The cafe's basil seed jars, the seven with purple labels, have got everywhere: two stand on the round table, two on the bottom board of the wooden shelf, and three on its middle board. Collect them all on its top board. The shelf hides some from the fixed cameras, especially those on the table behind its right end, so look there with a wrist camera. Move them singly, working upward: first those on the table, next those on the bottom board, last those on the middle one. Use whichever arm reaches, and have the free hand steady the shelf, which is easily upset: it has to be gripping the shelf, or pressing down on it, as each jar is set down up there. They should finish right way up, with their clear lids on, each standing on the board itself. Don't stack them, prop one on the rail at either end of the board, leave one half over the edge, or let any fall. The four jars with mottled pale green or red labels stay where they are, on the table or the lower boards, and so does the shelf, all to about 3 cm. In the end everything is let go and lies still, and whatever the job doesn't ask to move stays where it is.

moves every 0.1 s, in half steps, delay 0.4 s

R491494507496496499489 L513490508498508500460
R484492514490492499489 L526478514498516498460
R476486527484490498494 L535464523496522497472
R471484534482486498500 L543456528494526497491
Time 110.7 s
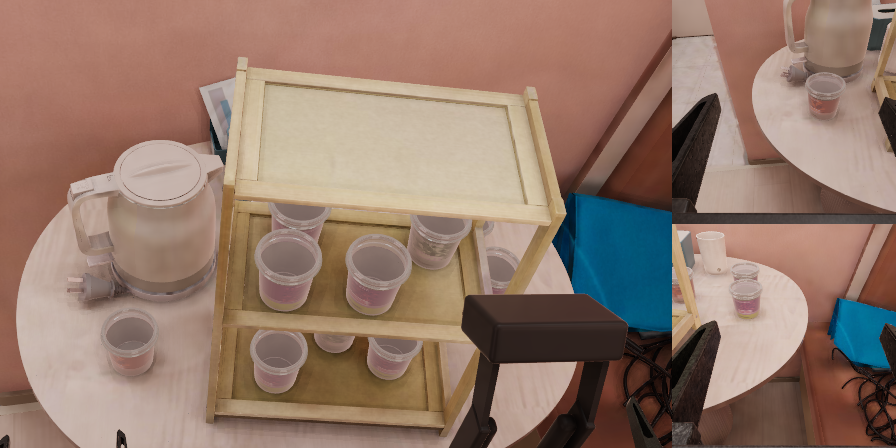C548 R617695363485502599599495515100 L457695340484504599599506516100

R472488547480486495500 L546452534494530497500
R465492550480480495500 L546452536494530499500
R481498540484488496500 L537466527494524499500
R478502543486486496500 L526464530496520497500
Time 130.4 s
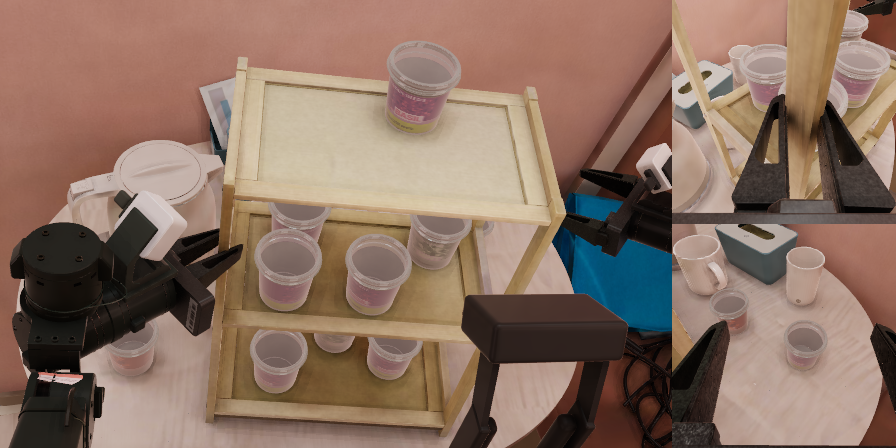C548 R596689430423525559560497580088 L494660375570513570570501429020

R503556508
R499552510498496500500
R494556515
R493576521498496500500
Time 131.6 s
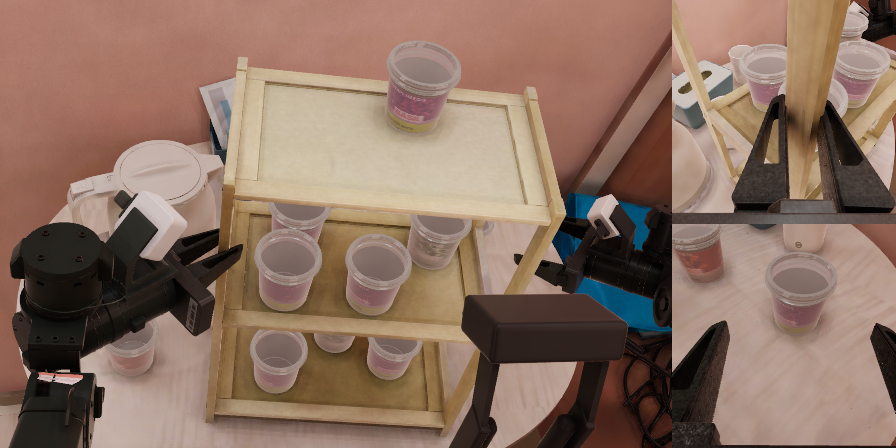C548 R595723439419527553554498584088 L494660375570513570570501429020

R489514507
R489508507
R489508509
R487510508500498500500
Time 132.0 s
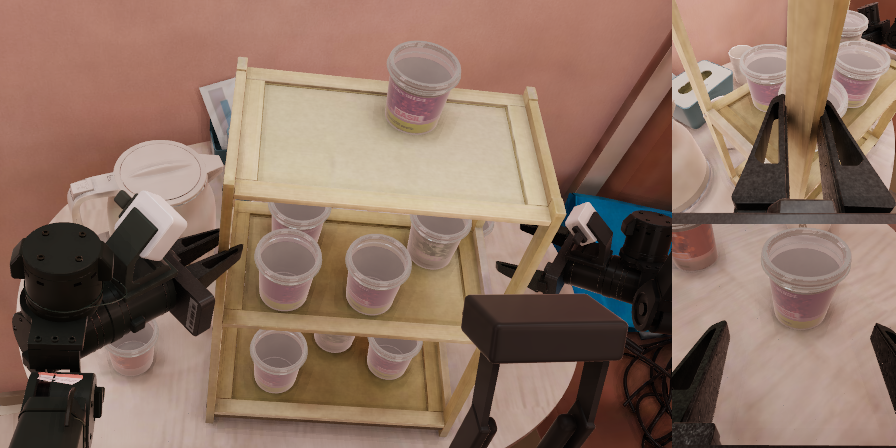C548 R591730442419527552554499584088 L494660375570513570570501429020

R487512506
R487510506
R487510506
R492506503
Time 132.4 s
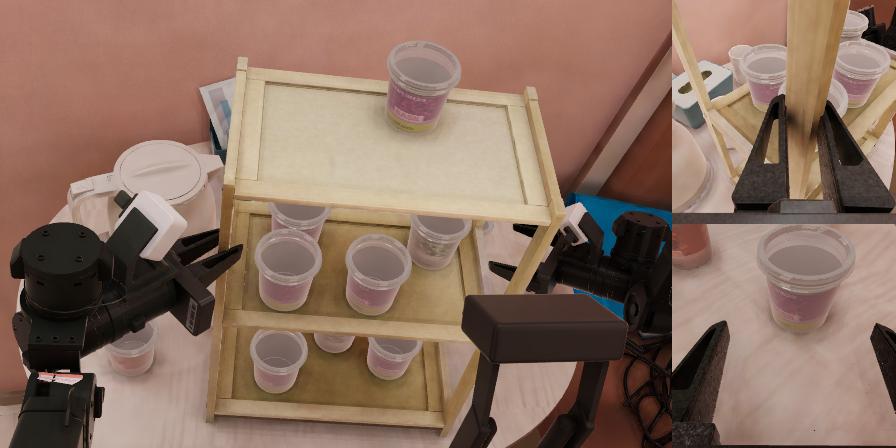C548 R590731443419527552554499584088 L494660375570513570570501429020

R496502501
hold
hold
R485502510
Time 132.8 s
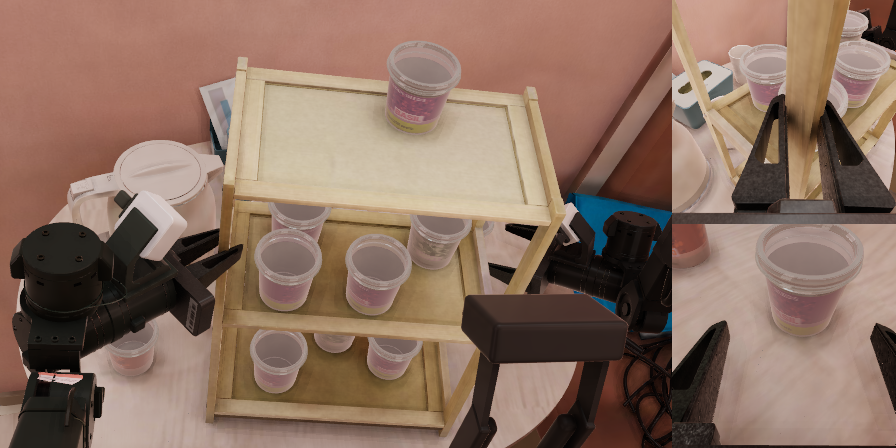C548 R587733445419528551553499585088 L494660375570513570570501429020

R473504521
R463506523
R463506523
R463506523
R463506521
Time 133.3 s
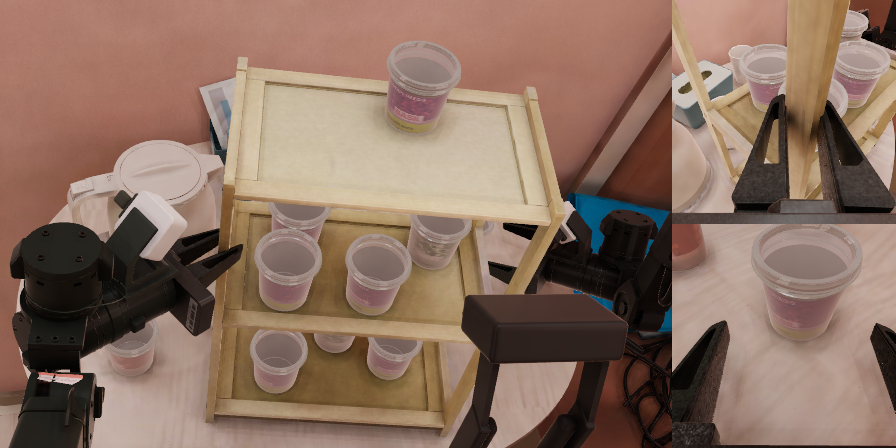C548 R586734446419527552553499585088 L494660375570513570570501429020

R476504513
R483504508500498500484
R487502508500500500484
R491502507500500500470
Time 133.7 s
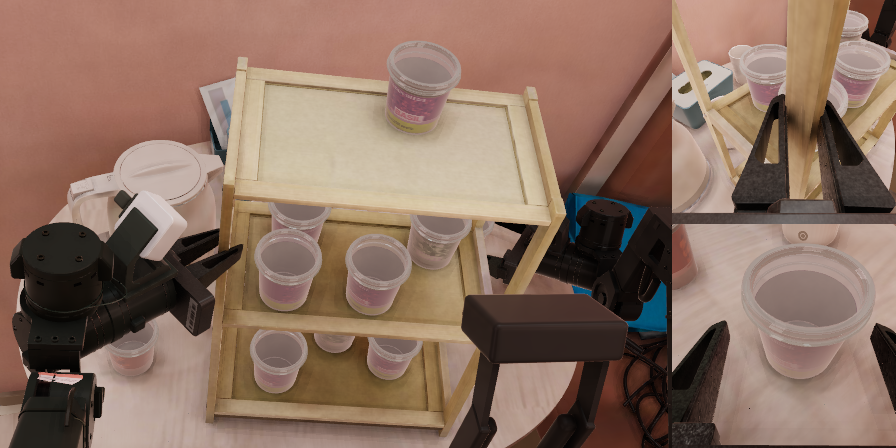C548 R580734450419527552553498585088 L494660375570513570570501429020

R494502501498500500477
R498502500498500500489
R498502500500500500493
R498502498500500500493
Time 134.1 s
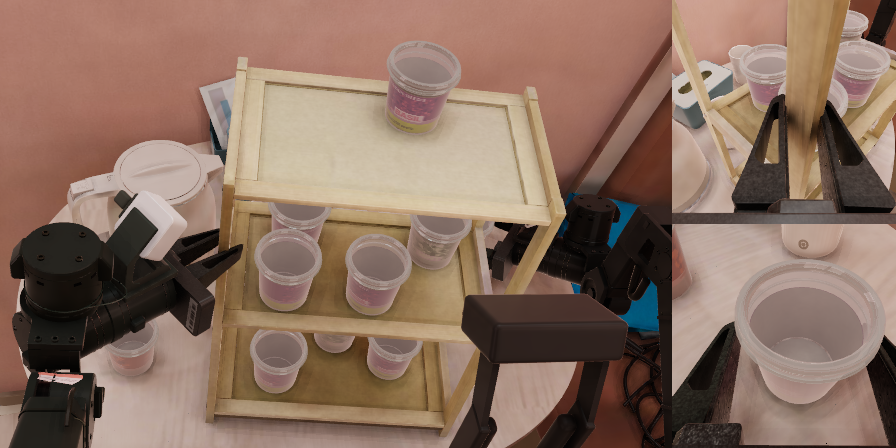C548 R576735453419527552553498585068 L494660375570513570570501429020

R498502498498500502493
R498496498
R498488498
R498476500
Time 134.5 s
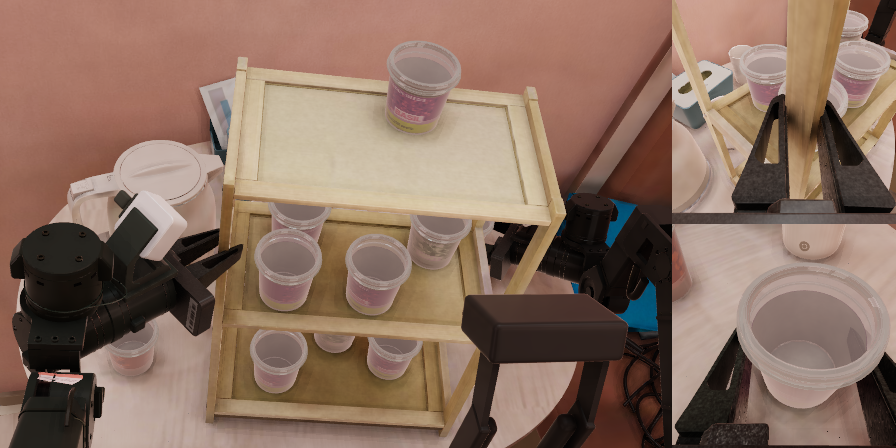C548 R575735453419527551553498585058 L494660375570513570570501429020

R498464500
R498472500
R500486500
hold
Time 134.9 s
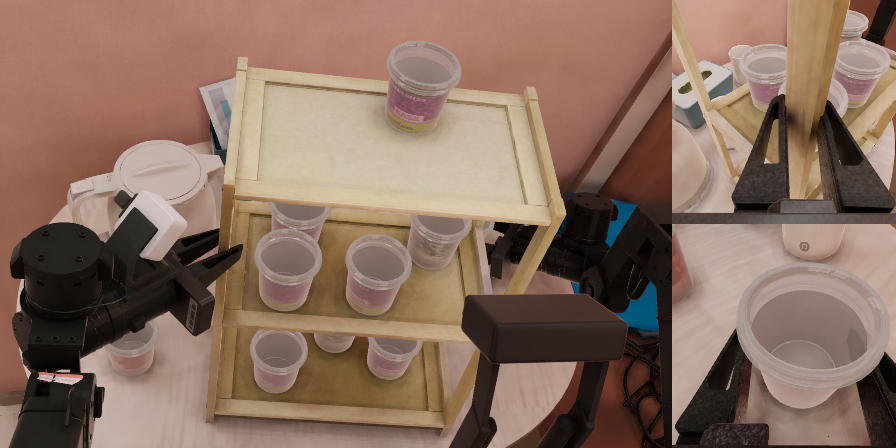C548 R575734453419527551553499585058 L494660375570513570570501429020

hold
hold
R500478498
R500456498
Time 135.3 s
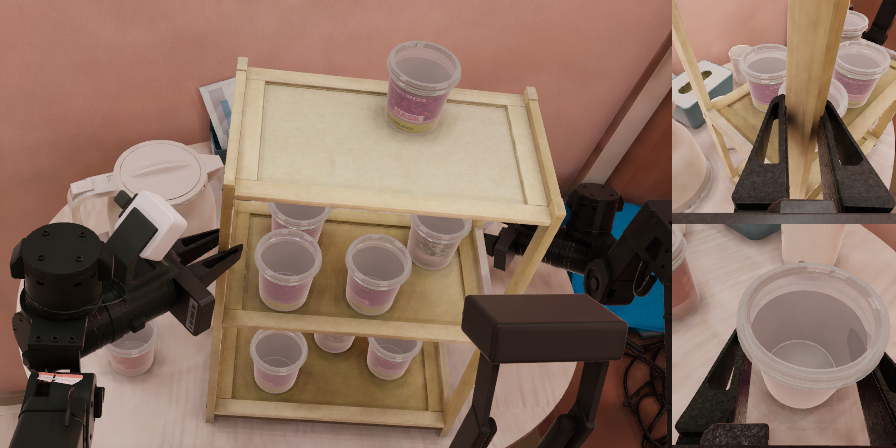C548 R575729453419527551553498585058 L494660375570513570570501429020

R501424494
R501406492504502501490
R502392484
R505384478502504498490
R508380473
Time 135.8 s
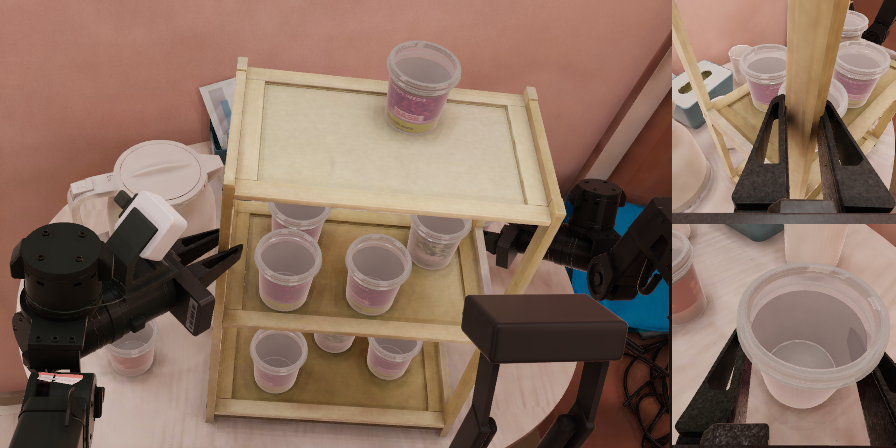C548 R575726452419528551553501585058 L494660375570513570570501429020

R508376469504504501490
R509382465504506501490
R509384463502506500490
R508384459502506500490
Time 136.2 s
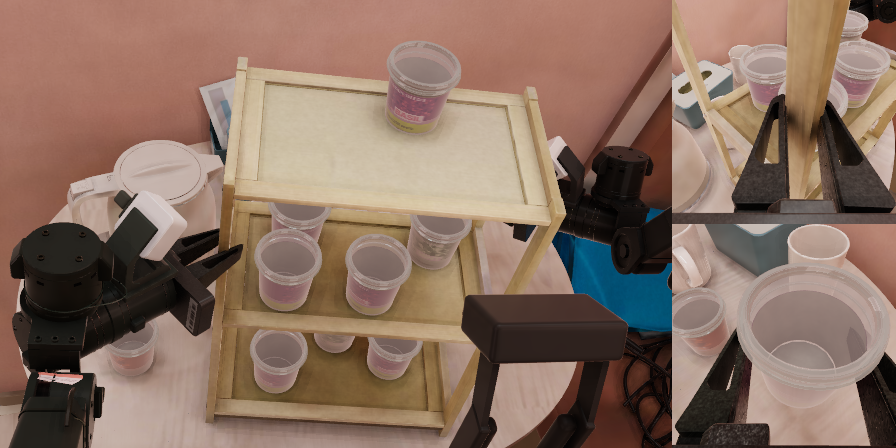C548 R576706449419528552554500584058 L494660375570513570570501429020

R508384457502508500490
R509384451504508501490
R509386449504508501490
R507388445504508501490
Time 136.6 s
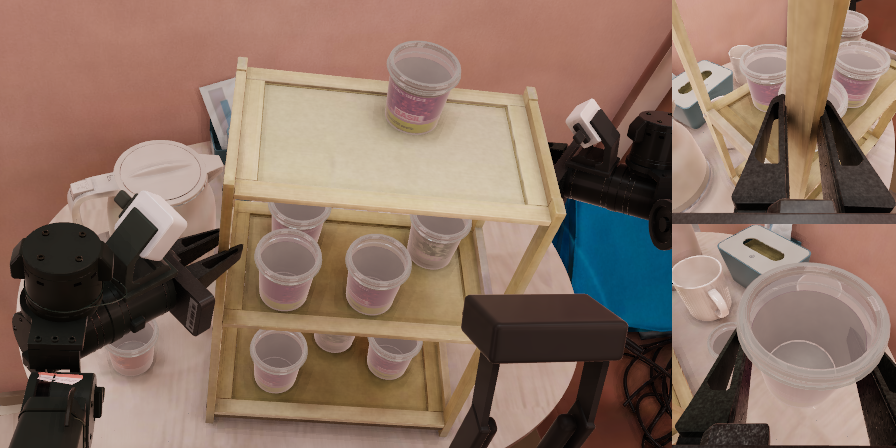C548 R577684441421528555557500582058 L494660375570513570570501429020

R506388442502508500490
R502390438502506500490
R501392436504508501490
R497396431504508501490
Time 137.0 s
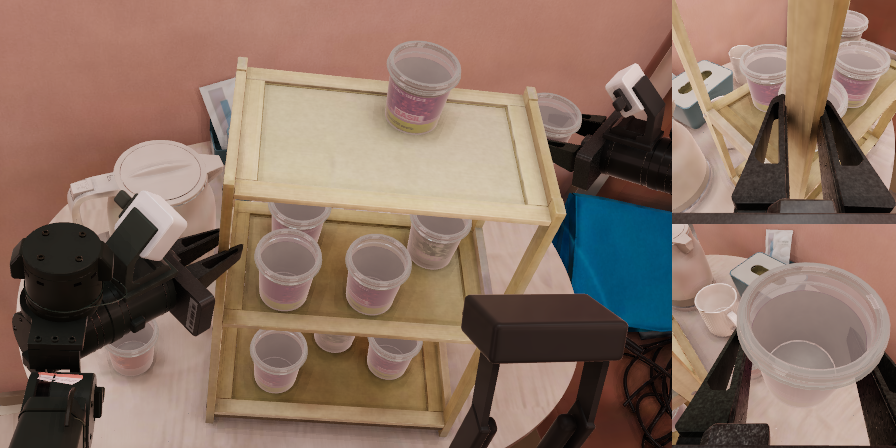C548 R580663432425528560562500578058 L494660375570513570570501429020

R492396424504506501490
R480402423504506501490
R469406419506504501490
R451434433
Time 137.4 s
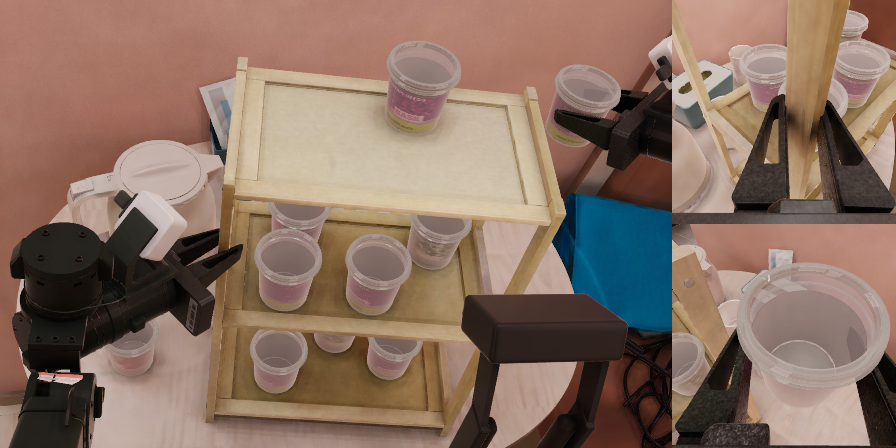C548 R580643420429528564567500574058 L494660375570513570570501429020

R438456447504496503490
R441474460
R437498475
R433512487
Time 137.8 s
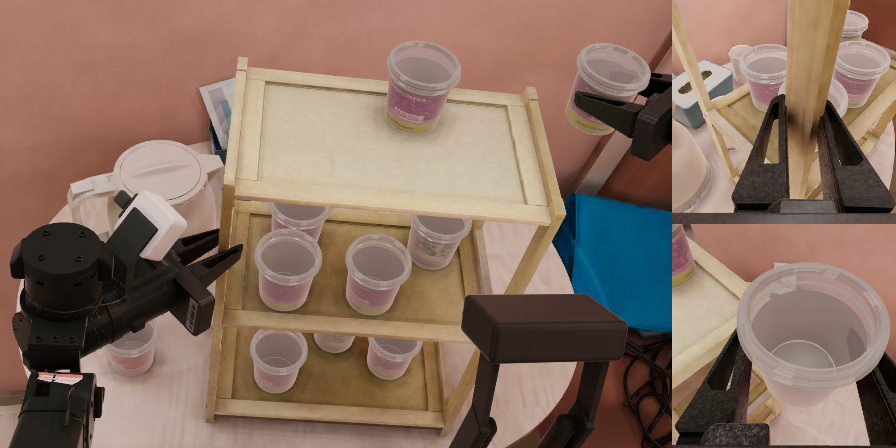C548 R576626406433527569571499570058 L494660375570513570570501429020

R441516492
R451522502
R462518509
R470516512498498500490
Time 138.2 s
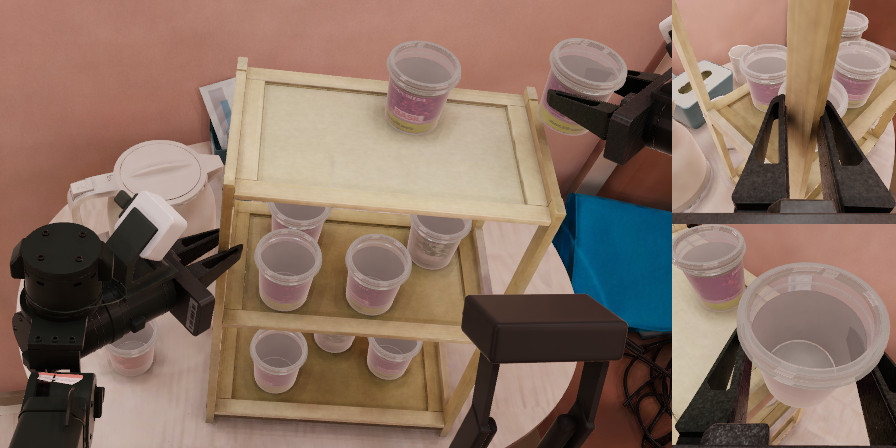C548 R566621400432526569571499570058 L494660375570513570570501429020

R477514509
R483508510
R485504510
R487504510
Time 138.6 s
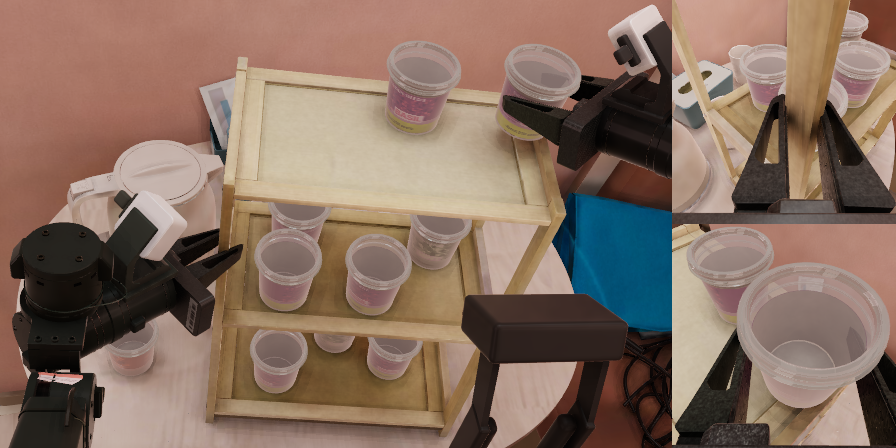C548 R557625400431526568570499571058 L494660375570513570570501429020

R487506510
R489504509
R489504509
R491502505
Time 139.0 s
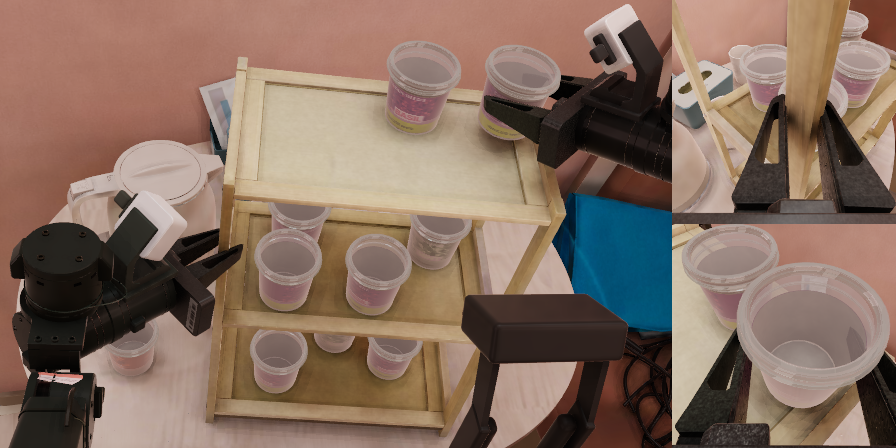C548 R554627402431527567570500572058 L494660375570513570570501429020

R496500503
hold
hold
hold
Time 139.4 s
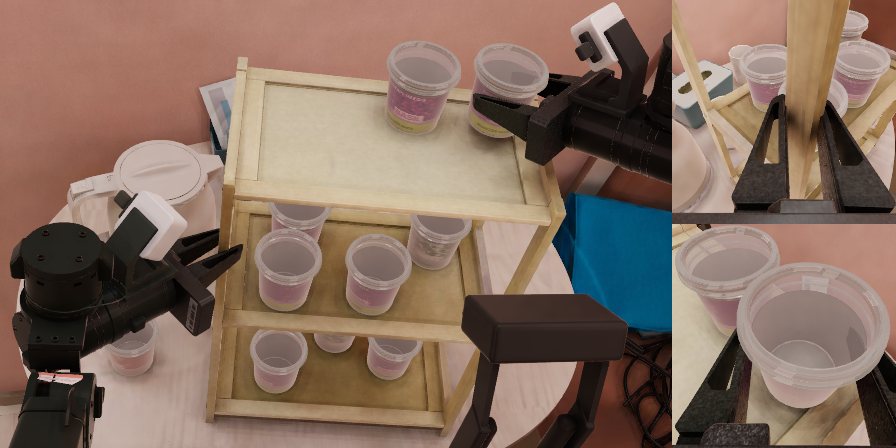C548 R552628404431527567570500572058 L494660375570513570570501429020

R498504502
R494510501
R496510501
R496510499
R496504499
R496506499
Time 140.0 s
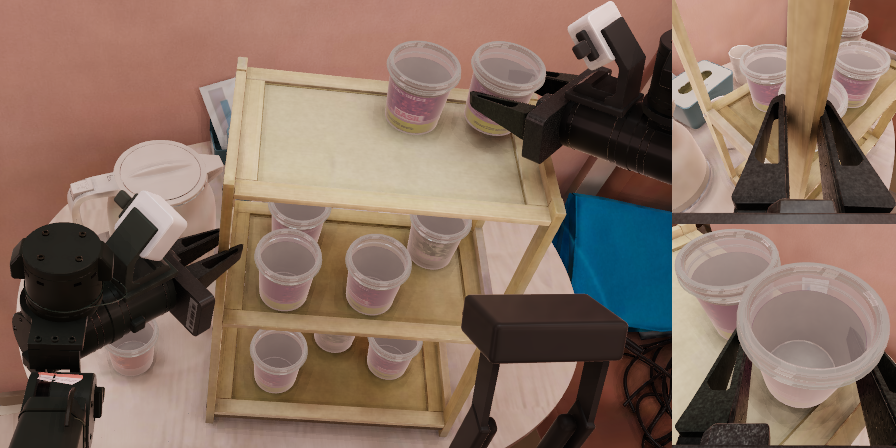C548 R551628404431527567570500572058 L494660375570513570570501429020

R498510500
R500508498500500498514
R502504498500500500510
R500500498500500500506
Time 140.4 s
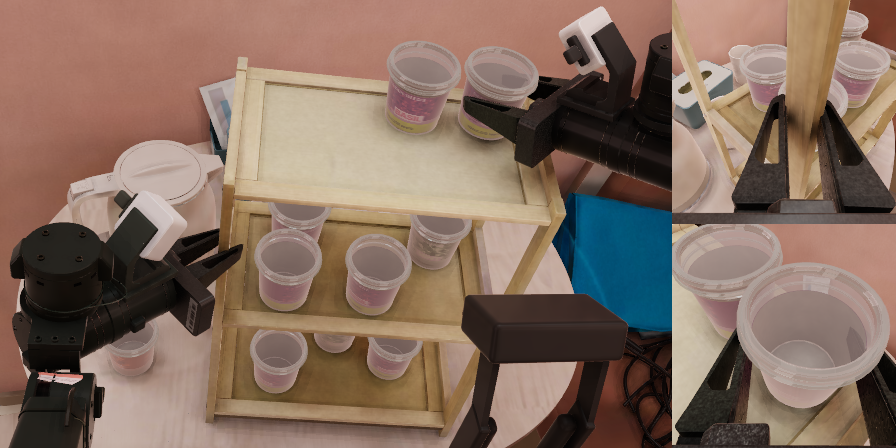C548 R550630405431527567570500572058 L494660375570513570570501429020

hold
hold
hold
R514500486
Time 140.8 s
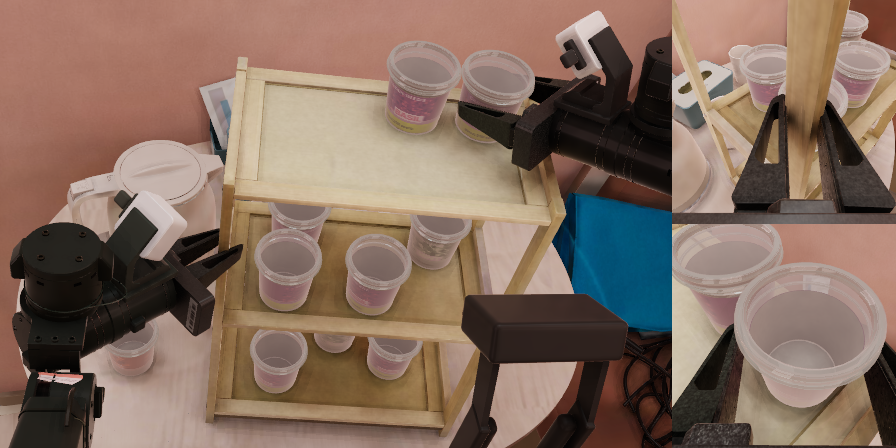C548 R550631405431527567570500572068 L494660375570513570570501429020

R528498473
R540490455
R546488444502498500500
R530492460
R524494455500496500507
R522500442500494500507
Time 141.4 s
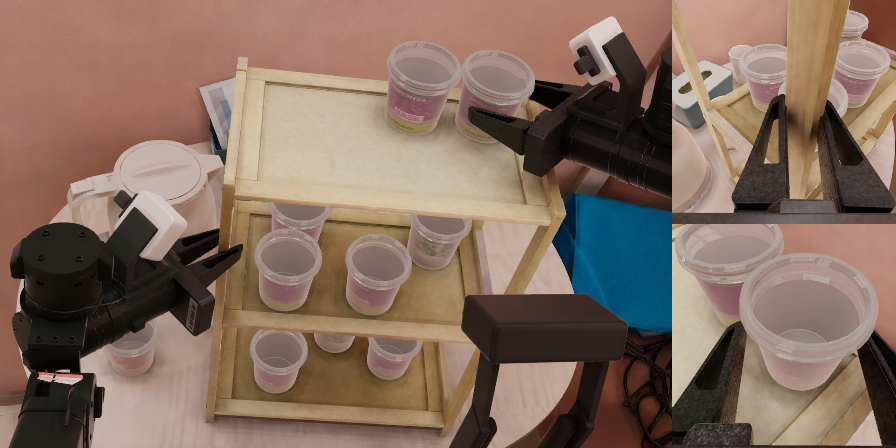C548 R552630403431527567570500572068 L494660375570513570570501429020

R525498431500492500500
R526500427500490502508
R524512429500488500508
R524522429500488498500
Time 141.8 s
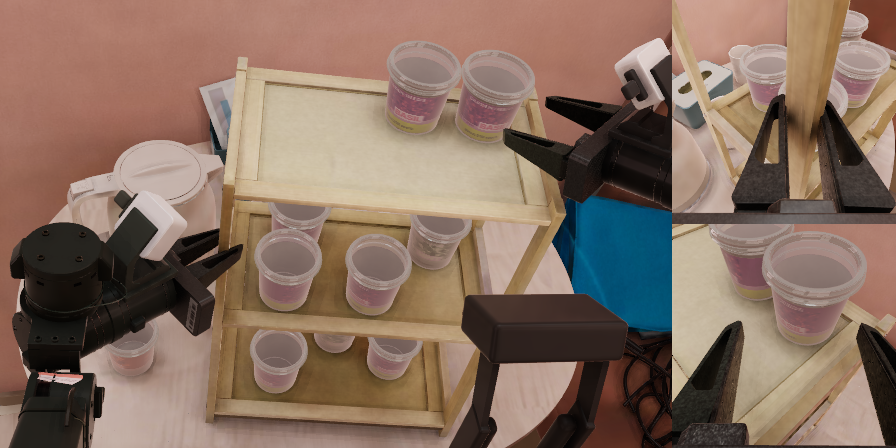C548 R559628394430525567569499573071 L494660375570513570570501429020

R515516452500492500500
R512528457498492500500
R514548455497492496500
R515560446497488496500
